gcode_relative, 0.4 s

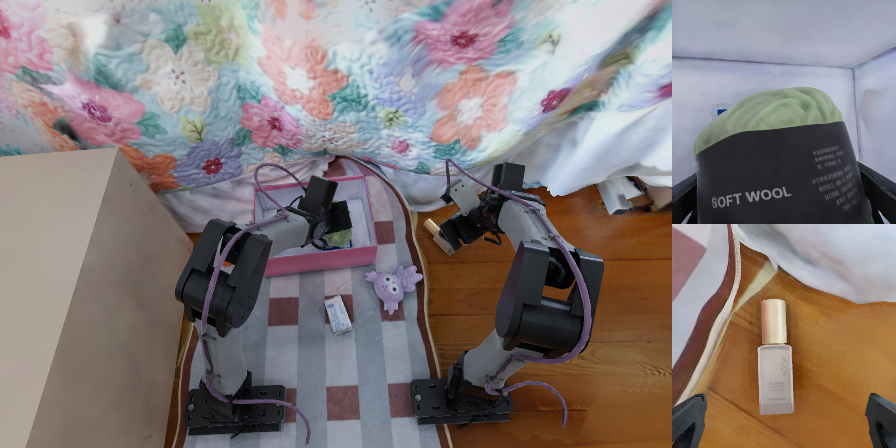R 369 -282 99, 41 20 -89, 53 -85 5, 88. L 425 20 61, 54 -25 -80, 2 -95 31, 71. Camera -80 8 890, 51 0 -86, -4 -100 -2

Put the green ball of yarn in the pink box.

T1 G91 G1 X0.6 Y-0.4 Z-0.3 A0.0 B-0.1 C-0.3 S89.6
T2 G91 G1 X2.5 Y-1.4 Z-4.5 A-0.3 B0.1 C-0.4 S31.2
